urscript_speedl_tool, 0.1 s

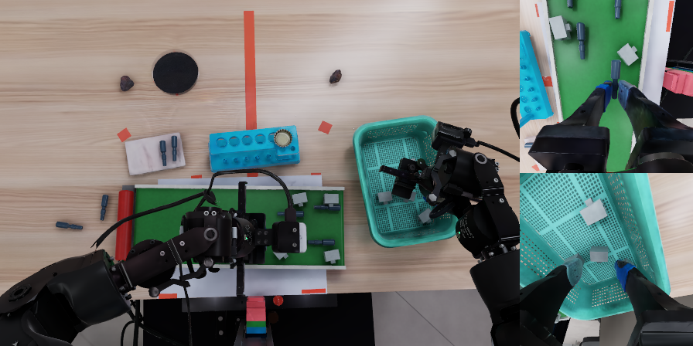R 277 809 104, -1 100 0, 95 1 -31, 41. L 9 774 20, 35 94 -1, -1 0 -100, 8. Camera 856, 1 99 17, 100 -1 0

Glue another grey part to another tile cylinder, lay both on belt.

speedl(in_tool([0.002, -0.002, 0.005, -0.01, -0.02, -0.02]), a=5) # right
rq_move(140) # right
speedl(in_tool([0.000, 0.000, 0.000, 0.00, 0.00, 0.00]), a=5) # left
rq_move(255) # left
